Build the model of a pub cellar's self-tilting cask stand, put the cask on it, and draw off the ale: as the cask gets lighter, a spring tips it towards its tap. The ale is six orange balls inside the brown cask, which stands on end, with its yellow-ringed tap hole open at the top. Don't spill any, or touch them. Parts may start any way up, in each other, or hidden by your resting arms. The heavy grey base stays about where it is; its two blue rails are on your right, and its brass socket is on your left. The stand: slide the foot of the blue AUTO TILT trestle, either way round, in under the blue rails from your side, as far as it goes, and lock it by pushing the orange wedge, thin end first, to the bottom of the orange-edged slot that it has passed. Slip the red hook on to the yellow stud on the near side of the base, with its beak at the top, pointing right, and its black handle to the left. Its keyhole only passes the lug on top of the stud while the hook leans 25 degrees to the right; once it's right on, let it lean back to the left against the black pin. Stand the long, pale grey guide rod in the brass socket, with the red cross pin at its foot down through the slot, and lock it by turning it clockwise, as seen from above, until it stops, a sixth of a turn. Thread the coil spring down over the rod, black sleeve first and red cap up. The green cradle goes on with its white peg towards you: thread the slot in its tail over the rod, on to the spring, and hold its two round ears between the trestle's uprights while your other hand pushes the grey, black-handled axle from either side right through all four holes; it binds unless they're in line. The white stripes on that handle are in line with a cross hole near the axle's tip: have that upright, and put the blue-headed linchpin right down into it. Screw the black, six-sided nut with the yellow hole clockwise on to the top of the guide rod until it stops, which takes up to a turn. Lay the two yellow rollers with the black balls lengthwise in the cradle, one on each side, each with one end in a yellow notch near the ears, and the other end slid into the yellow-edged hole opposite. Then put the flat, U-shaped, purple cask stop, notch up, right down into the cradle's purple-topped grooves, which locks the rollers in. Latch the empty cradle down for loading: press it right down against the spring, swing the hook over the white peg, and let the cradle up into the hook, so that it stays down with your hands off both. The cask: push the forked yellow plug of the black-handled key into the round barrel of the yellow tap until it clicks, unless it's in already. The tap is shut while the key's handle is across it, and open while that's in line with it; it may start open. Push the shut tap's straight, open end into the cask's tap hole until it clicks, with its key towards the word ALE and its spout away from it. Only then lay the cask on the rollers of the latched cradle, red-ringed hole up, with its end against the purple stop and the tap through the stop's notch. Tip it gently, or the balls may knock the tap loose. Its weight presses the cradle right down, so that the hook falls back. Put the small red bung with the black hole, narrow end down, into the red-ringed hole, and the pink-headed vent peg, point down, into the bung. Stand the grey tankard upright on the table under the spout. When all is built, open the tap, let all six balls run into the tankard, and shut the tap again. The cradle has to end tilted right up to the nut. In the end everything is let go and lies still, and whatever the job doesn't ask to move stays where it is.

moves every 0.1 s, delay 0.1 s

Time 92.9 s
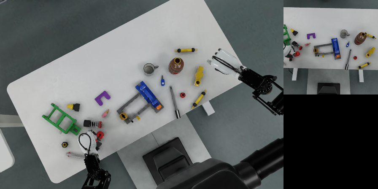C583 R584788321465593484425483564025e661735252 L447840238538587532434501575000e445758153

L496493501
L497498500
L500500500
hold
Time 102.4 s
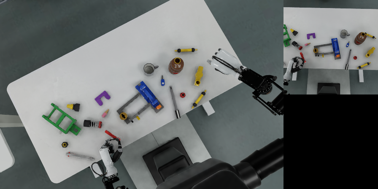C583 R584788321465593484425483564025e661735252 L473835234552500586415492551016e467785130

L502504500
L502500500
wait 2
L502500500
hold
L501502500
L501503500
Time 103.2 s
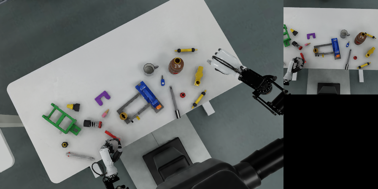C583 R584788321465593484425483564025e661735252 L473837234551499586414493551016e471788130

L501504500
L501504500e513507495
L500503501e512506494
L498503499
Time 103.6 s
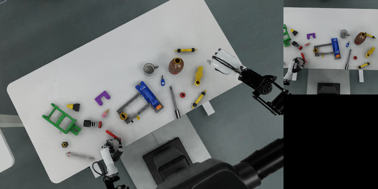C583 R584788321465593484425483564025e661735252 L474838234552499585415492552016e473789130

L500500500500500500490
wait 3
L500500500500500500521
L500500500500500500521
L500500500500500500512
